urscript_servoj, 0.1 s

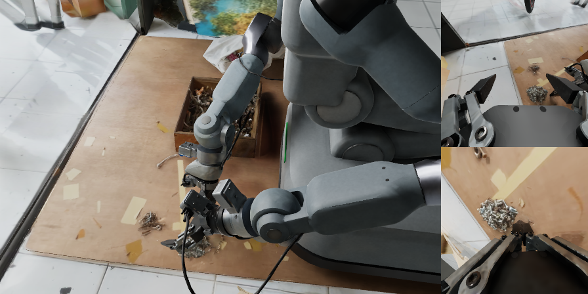R joints -43 83 -46 72 118 -4 50, 245 174 16, 0 38 -93, -37 -86 -35, 2. L joints 118 -61 -49 -115 -24 9 18, 295 331 225, 77 -22 -60, -27 -96 0, 101. Camera 106 851 1024, 10 -70 -71, -99 -14 0
servoj([-0.7462, 1.4534, -0.7980, 1.2623, 2.0596, -0.0680, 0.8807]) # right
rq_move(249) # right
servoj([2.0640, -1.0699, -0.8596, -2.0031, -0.4105, 0.1648, 0.3111]) # left
rq_move(0) # left

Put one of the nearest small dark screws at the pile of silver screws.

servoj([-0.7473, 1.4554, -0.7999, 1.2594, 2.0584, -0.0710, 0.8799]) # right
rq_move(255) # right
